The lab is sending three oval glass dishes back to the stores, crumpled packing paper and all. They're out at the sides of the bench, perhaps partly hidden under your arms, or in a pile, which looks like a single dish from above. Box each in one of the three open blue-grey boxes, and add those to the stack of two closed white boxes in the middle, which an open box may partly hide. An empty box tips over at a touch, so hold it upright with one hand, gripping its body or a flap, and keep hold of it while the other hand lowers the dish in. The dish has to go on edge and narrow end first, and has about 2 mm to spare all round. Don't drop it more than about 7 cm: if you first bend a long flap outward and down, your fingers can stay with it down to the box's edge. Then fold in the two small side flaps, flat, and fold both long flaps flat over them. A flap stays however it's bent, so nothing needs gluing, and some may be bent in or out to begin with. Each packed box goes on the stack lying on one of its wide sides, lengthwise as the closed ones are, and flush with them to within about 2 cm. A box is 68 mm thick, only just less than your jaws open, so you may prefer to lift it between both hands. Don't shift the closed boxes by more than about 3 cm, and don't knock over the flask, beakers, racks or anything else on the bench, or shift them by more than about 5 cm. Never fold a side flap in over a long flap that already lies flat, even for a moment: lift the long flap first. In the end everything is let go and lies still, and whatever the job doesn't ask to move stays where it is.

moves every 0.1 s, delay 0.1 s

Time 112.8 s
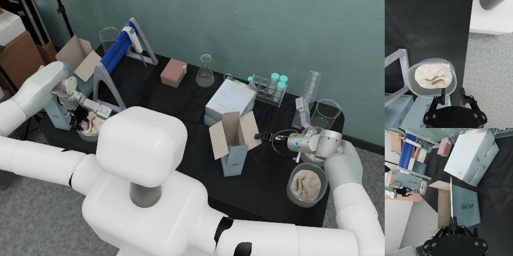C557 R559760411434557549569571510001e599703302 L398785441503600505467506406035e356705371

L498501499
L498501499
L498501499
hold
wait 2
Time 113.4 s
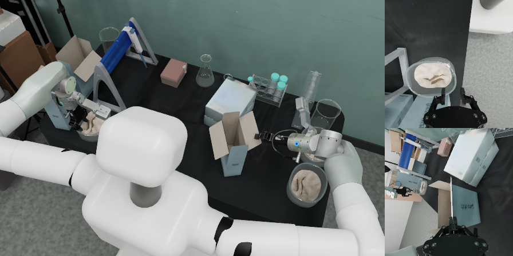C557 R559760411434557549569571510001e599703302 L397785440502600505467506406035e356705371

hold
L495510500501502500495
L490520501501504500495
L488525498
L490524499499501501500
L495515499
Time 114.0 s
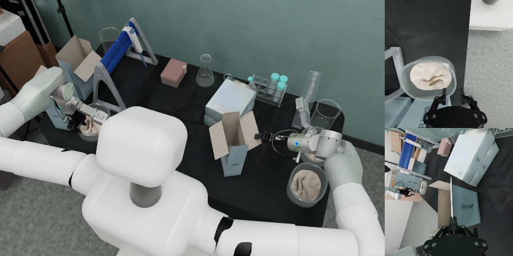C557 R559760411434557549569571510001e599703302 L393794441503600507464507407030e356704371

L499513499
L500515500
L500515499
L500508499
